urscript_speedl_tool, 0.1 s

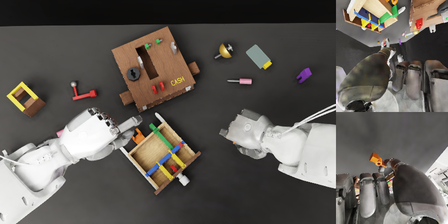R 171 977 149, -1 100 2, 63 2 -78, 3, tips -43 -86 189, -40 -95 188, -23 -75 100, -5 -78 94, 15 -85 83. L -78 850 162, 64 69 34, 38 -67 64, 16, tips -39 85 193, -38 107 192, -17 77 102, 2 78 96, 21 80 84. Camera 1026, 0 97 23, 100 0 0

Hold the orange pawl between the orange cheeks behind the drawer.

speedl(in_tool([0.005, -0.011, -0.032, 0.00, 0.00, 0.00]), a=5) # right
rq_move(255) # right
set_thumb([0.000, 0.000, 0.000]) # right
set_index([0.000, 0.000, 0.000]) # right
set_middle([0.000, 0.000, 0.000]) # right
set_ring([0.000, 0.000, 0.000]) # right
set_little([0.000, 0.000, 0.000]) # right
speedl(in_tool([0.000, 0.000, 0.000, 0.00, 0.00, 0.00]), a=5) # left
rq_move(209) # left
set_thumb([0.000, 0.000, 0.000]) # left
set_index([0.000, 0.000, 0.000]) # left
set_middle([0.000, 0.000, 0.000]) # left
set_ring([0.000, 0.000, 0.000]) # left
set_little([0.000, 0.000, 0.000]) # left
